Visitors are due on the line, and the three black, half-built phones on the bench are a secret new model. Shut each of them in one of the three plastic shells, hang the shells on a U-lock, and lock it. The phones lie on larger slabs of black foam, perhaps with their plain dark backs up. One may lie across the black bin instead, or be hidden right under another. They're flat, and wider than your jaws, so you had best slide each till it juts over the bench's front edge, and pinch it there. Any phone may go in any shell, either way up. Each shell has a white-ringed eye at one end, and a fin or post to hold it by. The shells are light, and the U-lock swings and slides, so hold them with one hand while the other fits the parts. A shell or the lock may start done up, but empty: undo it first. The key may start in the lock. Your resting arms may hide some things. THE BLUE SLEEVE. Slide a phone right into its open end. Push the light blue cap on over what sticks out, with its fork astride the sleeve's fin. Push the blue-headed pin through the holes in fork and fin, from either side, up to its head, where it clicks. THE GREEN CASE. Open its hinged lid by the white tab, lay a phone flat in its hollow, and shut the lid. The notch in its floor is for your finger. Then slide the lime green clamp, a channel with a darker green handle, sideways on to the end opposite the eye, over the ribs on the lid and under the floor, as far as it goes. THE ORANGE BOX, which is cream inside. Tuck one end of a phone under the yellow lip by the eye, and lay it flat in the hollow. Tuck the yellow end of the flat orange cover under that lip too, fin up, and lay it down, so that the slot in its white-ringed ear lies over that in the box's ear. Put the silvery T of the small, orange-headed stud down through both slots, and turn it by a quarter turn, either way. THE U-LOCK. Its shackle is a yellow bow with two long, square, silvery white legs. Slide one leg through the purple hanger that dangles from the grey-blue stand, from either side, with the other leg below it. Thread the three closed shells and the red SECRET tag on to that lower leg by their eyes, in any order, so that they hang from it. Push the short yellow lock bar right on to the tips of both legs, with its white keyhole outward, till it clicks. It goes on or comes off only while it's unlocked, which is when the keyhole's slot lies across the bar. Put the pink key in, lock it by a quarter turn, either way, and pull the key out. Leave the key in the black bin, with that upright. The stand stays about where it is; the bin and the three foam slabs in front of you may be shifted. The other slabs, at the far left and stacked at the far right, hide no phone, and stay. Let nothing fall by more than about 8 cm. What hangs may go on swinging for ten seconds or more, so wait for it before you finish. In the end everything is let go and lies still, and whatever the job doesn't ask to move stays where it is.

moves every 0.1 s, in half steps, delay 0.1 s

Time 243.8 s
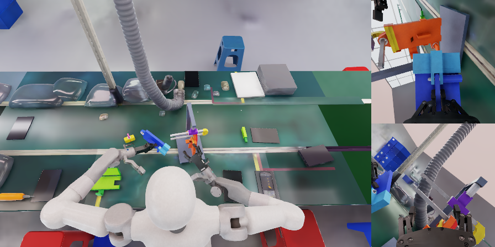C557 R514747370440467573568430524070e621740288 L465771386584532544465594500008e377728290

R575546493499506511500 L518502497548532522493
R565532502502502501500 L518502497548532523493
R555522509506500492500 L518500499551532525493
R552500522512498478500e513460488 L519498501551534525493
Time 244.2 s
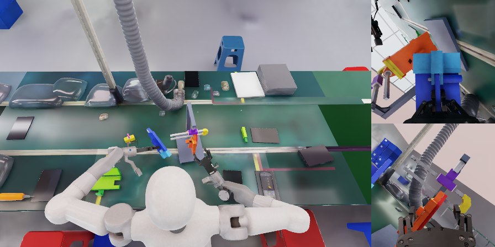C557 R528754370444464574571433521070e623735284 L469774384588534533454578542008e379730294

R546488530517494466500 L520500498551534527493
R539474543522490452500 L520502498553534526493e509508518
R534464553525488443500 L522502496553536524493e509508516
R531452556531488441500 L524500495550534523493
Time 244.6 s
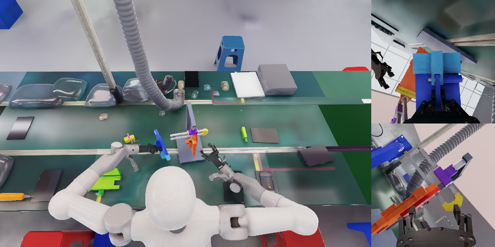C557 R536752376430473566548414516070e626725283 L472776383587542525457544579008e380730298

R526452555529488444500 L520502496549534525493
R522456548524490453500 L519498494543530521493
R520462540520492463500 L518498497536524517493
R514474525514496475500 L513498496524518512493
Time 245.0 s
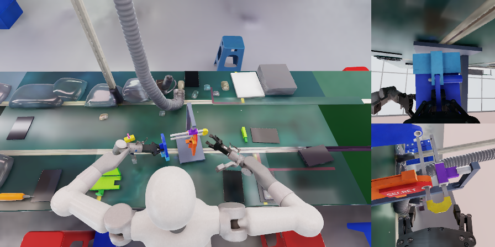C557 R541745386418492556511401502070e626718283 L475777382584550520472508596008e382730301

R509480516508498485500 L512496497516512506493
R504490505504498493500 L508496498509506502493
R503492503 L506496498
L504494501
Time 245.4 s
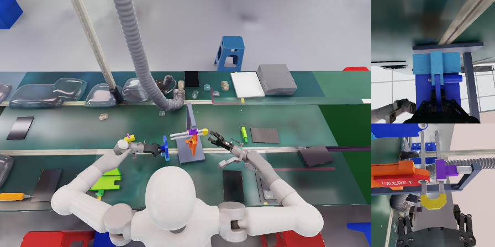C557 R542743389416497554502400497070e626717283 L476778382583552519479498598008e382729302

L504494501
L504496501
L504498499
hold
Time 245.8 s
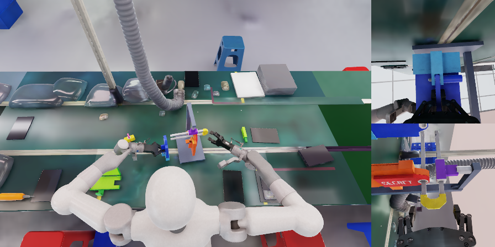C557 R542743389416497554502400497070e626717283 L477777382583552519479497598008e382729302

hold
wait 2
R492500507
R482502511498502499500
R473502516
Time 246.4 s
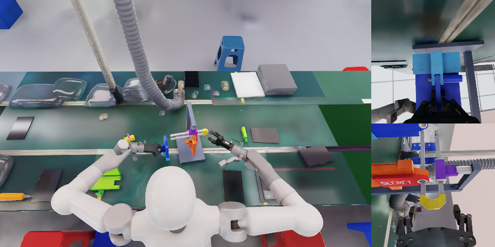C557 R542743390416498555501400497070e626718284 L477777382583552519479497598008e382729302

R468498518498502499500
R468498520
R471496515
R477498513
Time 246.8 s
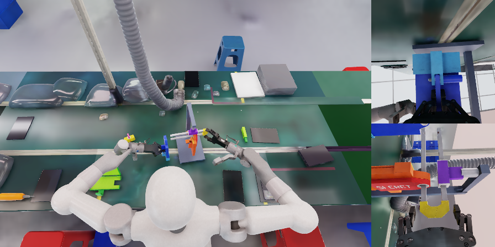C557 R536743393417499556500400499070e625723286 L477777382583552519479497598008e382729302

R482500511
R490500507500500500460
R497500503500500500460
R498500501500500500460
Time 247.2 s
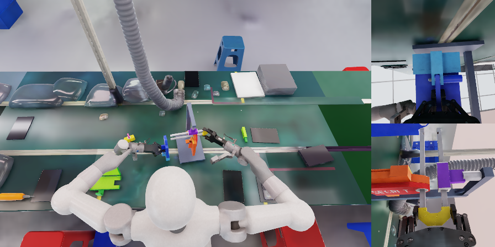C557 R533743395417499556500400499056e625725288 L477777382583552519479497598008e382729302

R498500501500500500460
R498500501500500500460
R498500501500500500460
hold
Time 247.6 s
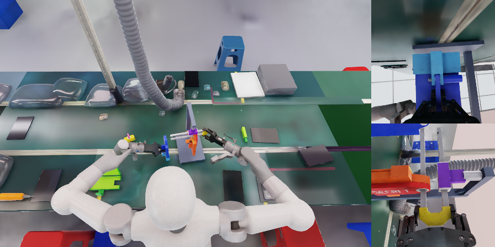C557 R533743395417499556500400499054e625726288 L477777382583552519479497598008e382729302

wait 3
L506500505
L512502507499502498493
L519506509
L521508508499504496493
L521506507
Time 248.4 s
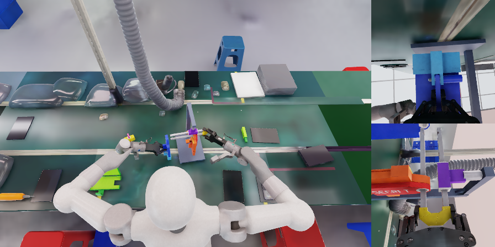C557 R533743395417499556500400499054e625726289 L480777383584551518480497598008e384730304

L518508505
L518506503
L516504504
L515504502
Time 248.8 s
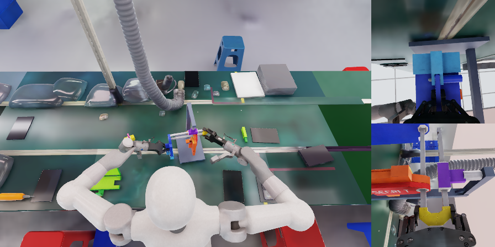C557 R533743395417499556500400499054e625726289 L483778384585550518481497598008e385731307

L515502500
L506502500
hold
hold
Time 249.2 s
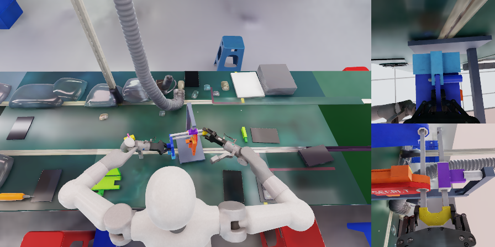C557 R533743395417499556500400499054e625726289 L486778385585550517481498598008e387732309

hold
L513502502
L526502505
L543500506
L553500510
L557498510
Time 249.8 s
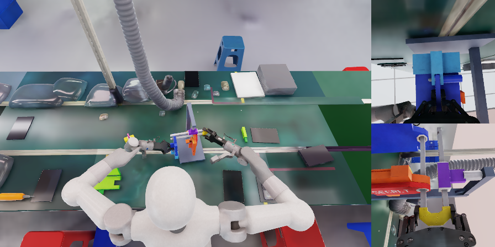C557 R533743395417499556500400499054e625726289 L492778386585550517481498598008e389733312

L555500511
L542500509
L528500504
L511500503
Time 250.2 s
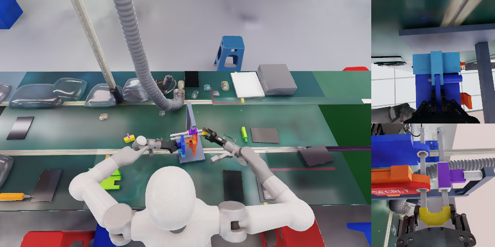C557 R533743395417499556500400499054e625726289 L502778388585550517481498598008e394735317

hold
hold
hold
L501500502500500500525
L500500500500500500525
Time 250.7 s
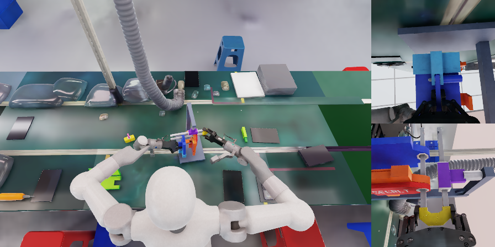C557 R533743395417499556500400499054e625726289 L503778388585550517481498598008e395735318

L498502501500500500519
hold
hold
hold
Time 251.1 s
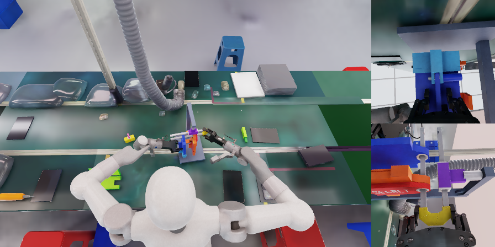C557 R533743395417499556500400499054e625726289 L503778388585550517481498598031e395735318

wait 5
R500500500500500500518 L491494496
R500500500500500500518 L480488495
R500500500500500500515 L465476494
R505500503 L456468492
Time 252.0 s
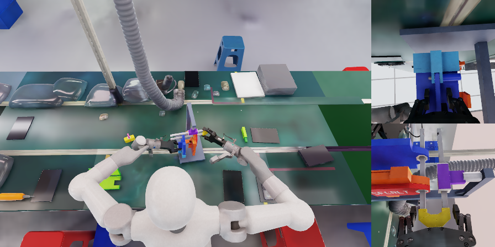C557 R533742395417499555500400499068e625726289 L500777387585550517481498598031e393734316

R505500503 L465474495
R503502503 L479482498
L491488498
L498494501
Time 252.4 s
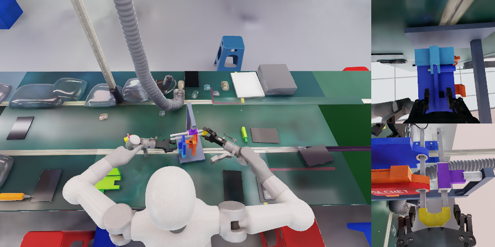C557 R533743395417499556500400499070e625726289 L493773386585550517481498598031e389732313

L502496499
L502496499
L502496499
L502496499
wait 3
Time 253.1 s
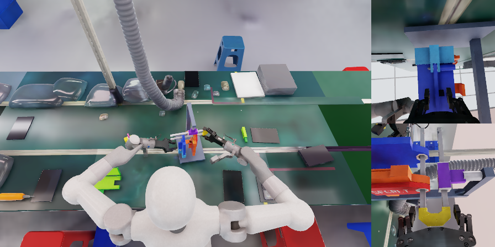C557 R533743395417499556500400499070e625725288 L493772386585550517481498598031e389731312

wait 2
R512500492 L491500492496496499500
R525500485 L482500487491492498500
R542504471 L457506473480484497500
R552506464496500499500 L438508460472478496500
R557520467487504491500 L411510445461470495500
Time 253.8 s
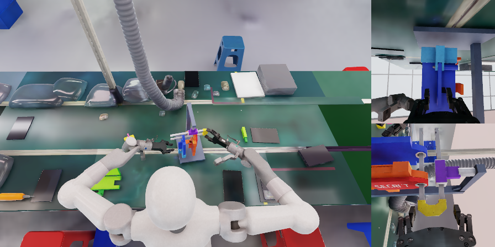C557 R539742391417499556500400498070e626719285 L488772382585550519473509596031e385730306

R558528471480506487500 L397508432452464493500
R568538468470506482484 L385510425450460494500
R580546468464506477484 L382512422448460494500
R588548466461508474476 L387512427450462494500
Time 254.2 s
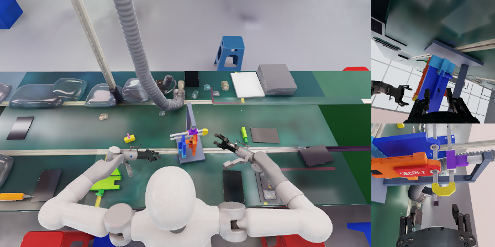C557 R552748385420517557491402516060e626705277 L467772368582552523452542577031e376724286

R592548467461510472485 L395510433455464494500
R598548463458510471476 L402512437457466496500
R601552462456510469483 L407512439459468495500
R611556459453510466473 L406516442455462496500
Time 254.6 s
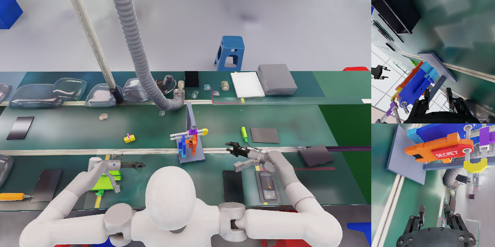C557 R572759377430550552474415546032e624692272 L446773354579556526439566544031e373714266

R618558455448512465481 L402520443451456497500
R620560455448512465481 L406524448450452500500
R620562453446512466491 L410526455451450502500e518440461
R618562453446512466500 L415528458451450504500e516434477
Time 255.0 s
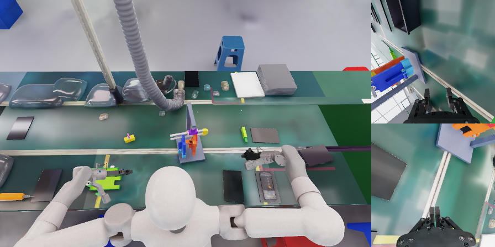C557 R596771368450581531461447576001e621684276 L428776344572563530434575498031e376705253

R616560456449512467500e516544539 L414534456448450507500
R600554463456510471500e518556534 L416532456449452504500
R578546475466512477500 L417530457451452504500
R577546484475514472500 L417530457450450506500
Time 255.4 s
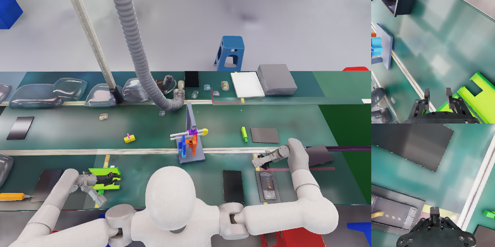C557 R619782359473596503460486591000e622689284 L411781336560575529444564448031e379694251

R572552490483516470500 L415530458450450506500
R567552501494520464500 L417530457449452504500
R565552510501522460500 L417530457447450505500
R549542511505518465500 L419528459452454506500
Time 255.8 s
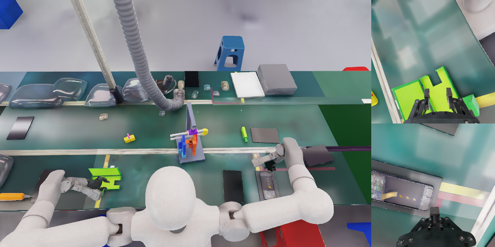C557 R633791358494600496471502596000e622690291 L397785329550584521466542416031e381685255

R538536510504514472500 L424526460456458507500e493508519
R523524508503510480500e507522502 L439522468464464504500e489522505
R514516504500506487500e509526495 L458514483475472501500
R499512502 L469510486482482501500
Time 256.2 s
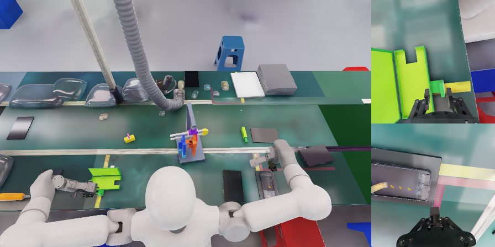C557 R643798361517599499484504599000e621691293 L381790321543590507497509400031e380684261

R498504499 L478508488486488502500
L488506493494494502500
L495504497e496508495
L499504496e498508494
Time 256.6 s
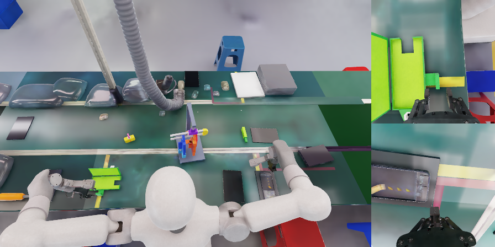C557 R643799361518598499484504599000e622693293 L378791320542591503504502400031e379686262

hold
hold
hold
L504510499
L508520500
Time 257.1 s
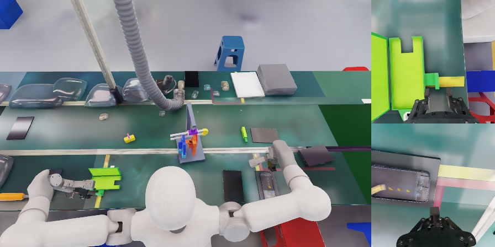C557 R643799361518598499484504599000e622693293 L378792320542591504504502400031e379687261

L515530500498498501500
L518536499
L518534499
L516530499
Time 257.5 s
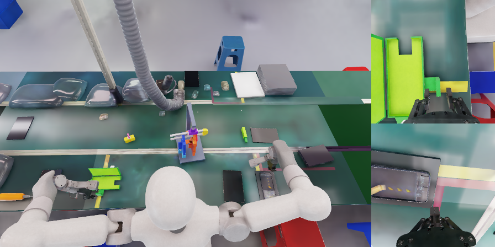C557 R643799361518598499484504599000e622693293 L380798320541591504505502400031e378689262

L512522499
L510518497e494520493
L506510498499500498469e496516493
L505502503501500498469
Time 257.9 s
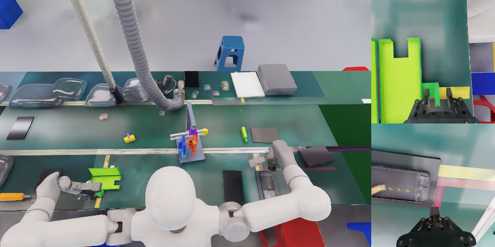C557 R643799361518598499484504599000e622693293 L382802320541591503505501400025e377692262

L501500502500500500481
L499500502500500500493
L499500502500500500493
L498500501500500500493
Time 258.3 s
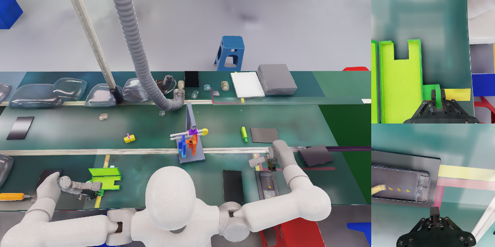C557 R643799361518598499484504599000e622693293 L383802320542591503505501400008e377693262

L500500500
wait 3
R500512500
R500522500
R502530499
R502534499e506524505
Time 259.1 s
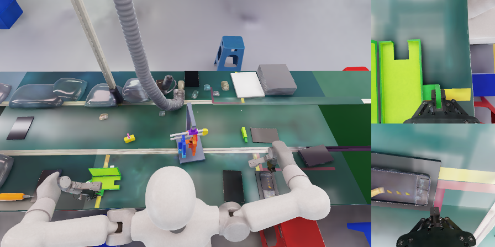C557 R643802361518598499484504599000e622694294 L383802320542591503505501400008e377693262

R501530498e507526502
R499528496
R501516496
R502506493
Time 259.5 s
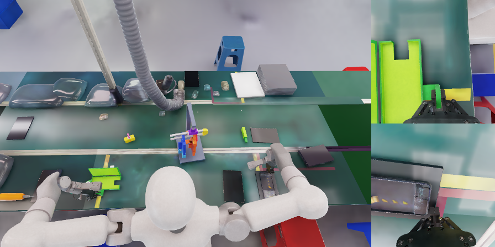C557 R643808360518598498484504599000e623697295 L383802320542591503505501400008e377693262

R501508496
R500512500e503514497
R501506496501498502514e507516488
R500502487499500502510
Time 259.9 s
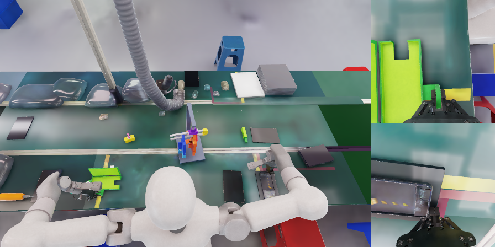C557 R643809360518598499484504599001e623699294 L383802320542591503505501400008e377693262

R500498487500500500516
R500498487500500500510
R500498485501500502517
R500498487500500500512
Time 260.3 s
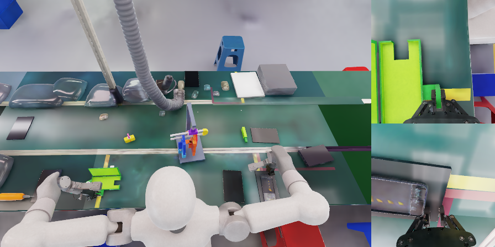C557 R644808358518598499483504599019e624701290 L383802320542591503505501400008e377693262

R500500487500500500516
R500500487500500500511
R500502485499502502517
R500502485499500502512e498486499
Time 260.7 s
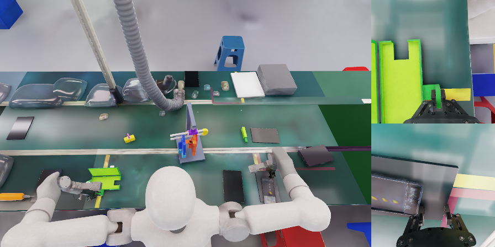C557 R644808355518598499483504599038e625703286 L383802320542591503505501400008e377693262

R502502485500500500516e496478501
R502502485500500500511
R502504485498500501516
R502504485498500501511
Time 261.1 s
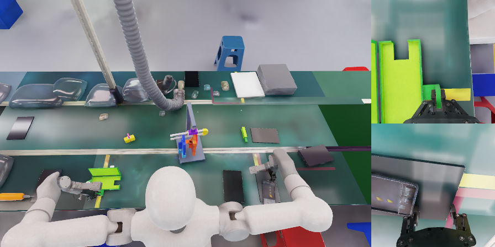C557 R644808353517598499484504599058e625700285 L383802320542591503505501400008e377693262

R501502489500500500507
R501502496
R499502496
R499502496
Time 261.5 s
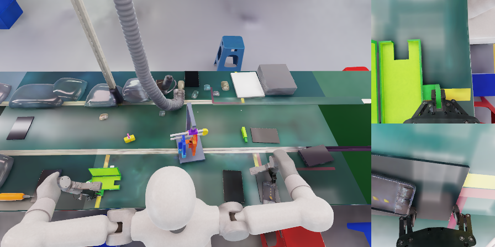C557 R645808352517598500484503599067e625698285 L383802320542591503505501400008e377693262

R499502496
R499502496
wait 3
R499488498
R500474500
R501460510
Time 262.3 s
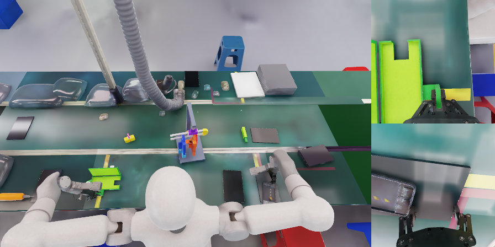C557 R644807351517599498484504599068e625697285 L383802320542591503505501400008e377693262

R502452520
R494464537508504493500
R490478551512508492500
R475490578518512489480 L500484500
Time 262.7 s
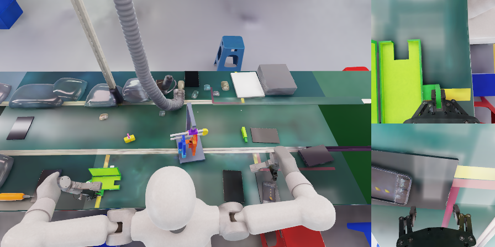C557 R644800355520598500487502599068e623694287 L383802320542591503505501400008e377693261

R469498601523518485480 L500470500
R457502617527522484472 L499448502
R457502625525522480482 L499432502e516468477
R461500616523518479490 L509434508504504501493e514474477
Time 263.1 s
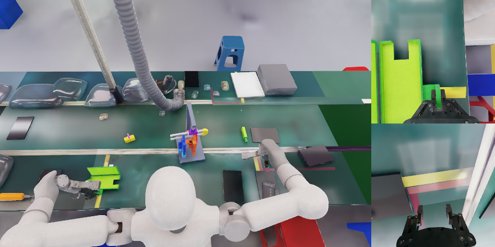C557 R637799376531594513502485599038e621696297 L383795319542591502505500400008e378689260

R466502604522516481500e464522583 L518446513506504498493
R471496581521512486500e481532549 L542456521507510494493
R472494562522508489500 L561460530508514491493
R478484538530502489500 L582456539509518489493
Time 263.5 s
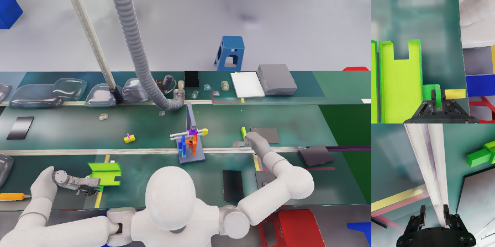C557 R631799394545586523511469595033e615698311 L389785322545589503500503400008e380686257

R477476521535496490500 L591452542511520488493
R481464491541492492500 L582458539511518488493
R481450476552486491500e558548383 L567466530510516491493
R484454459548486494500e554562364 L543478521507510494493
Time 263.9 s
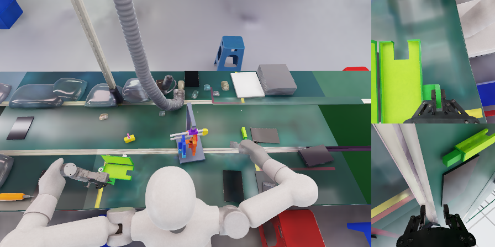C557 R628793397550572548503444583033e620702302 L406776330552586502487510401008e379688257

R486460452545486497500 L529486514505506494493
R487456450547484497500 L512492507
R490454445548484494500 L505496503
R491452440552484493500
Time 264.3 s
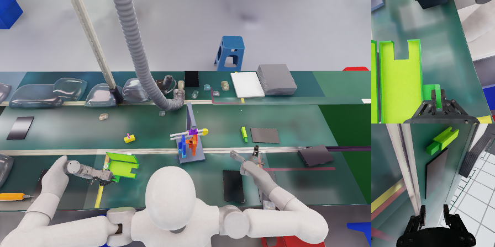C557 R624783387545547575490419557033e626716273 L411774332554584502484513402008e378690258

R494454435552482493500
R496456435550484494500e449554367
R498458436550486492500e445548391 Le504488505
R500458435548484492500 Le504488505
